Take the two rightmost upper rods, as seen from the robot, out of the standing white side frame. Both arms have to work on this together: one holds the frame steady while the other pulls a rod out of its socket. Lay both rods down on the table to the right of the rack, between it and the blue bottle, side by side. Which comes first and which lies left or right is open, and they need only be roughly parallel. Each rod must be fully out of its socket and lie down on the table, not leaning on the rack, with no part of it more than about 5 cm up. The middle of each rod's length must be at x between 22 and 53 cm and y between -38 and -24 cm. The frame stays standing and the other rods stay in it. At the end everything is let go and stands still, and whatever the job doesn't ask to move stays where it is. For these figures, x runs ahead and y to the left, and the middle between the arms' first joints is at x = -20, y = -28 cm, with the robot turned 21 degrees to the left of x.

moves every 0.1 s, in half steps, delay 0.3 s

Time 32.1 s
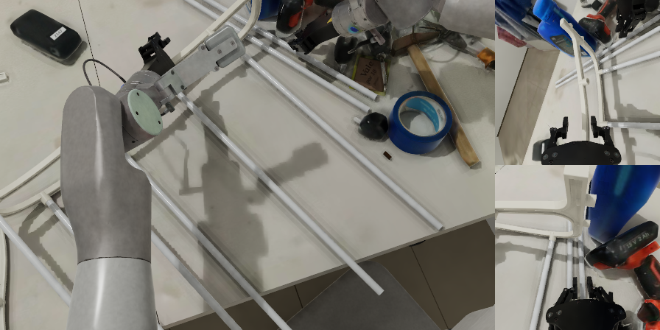C567 R527687394453582534559501580017e630622341 L472666372512558580553565445041e471626240

R511468495 L500466500
R512470494 L498468499
R512470494e517478507 L500468497
R514470495e519474508 L500468497
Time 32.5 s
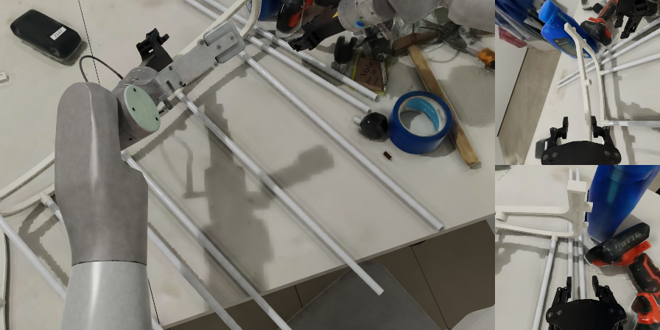C567 R529682393453582534559501580038e632621341 L472662371512558580553565445041e470625239

R512468501 L500470497
R505476504 L498482499
R502488501 L500494500
R499494502
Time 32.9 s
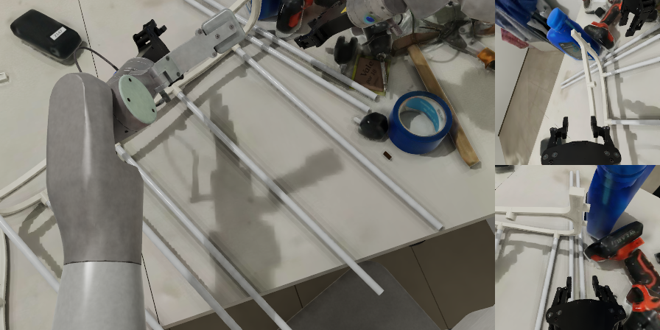C567 R531678391453582533559501580038e635618341 L472657370512558580553565445041e469623238

R499494502
R500496503
R499496502
R499496502
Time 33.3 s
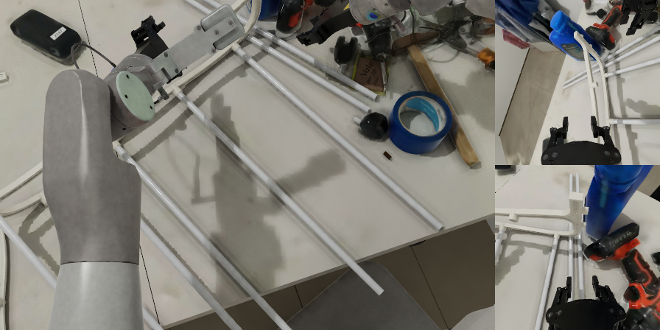C567 R531676391453582534559501580038e636617342 L472655370512558580553565445041e468623238

R499496502
R499496502
R499496502
R499496502
R499496502
R499496502
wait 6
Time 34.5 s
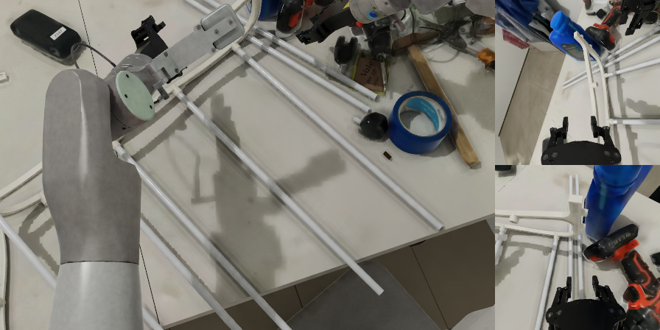C567 R531675391453581534559501580038e636617342 L472655370512558580553565445041e468622238

hold
hold
hold
hold
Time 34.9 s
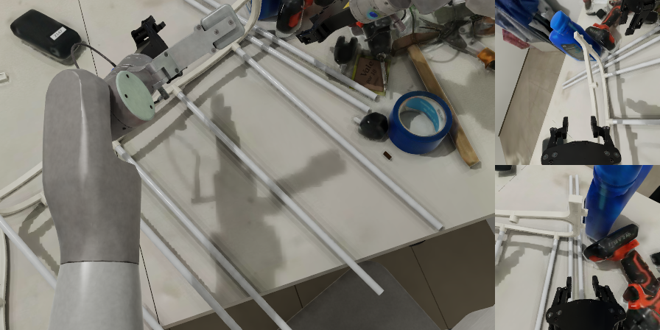C567 R531675391453581534559501580038e636617342 L472655370512558580553565445041e468622238

hold
hold
hold
hold
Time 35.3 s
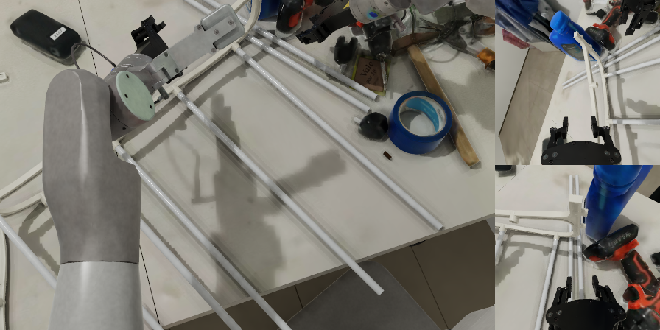C567 R531675391453581534559501580038e636617342 L472655370512558580553565445041e468622238

done
